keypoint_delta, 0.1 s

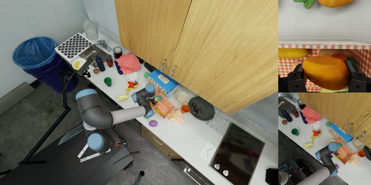R 120 1141 478, 11 99 -1, -67 8 74, 46. Camera 1272, 0 89 46, 100 0 0

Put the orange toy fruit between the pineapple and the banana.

R499474500475503530528497470
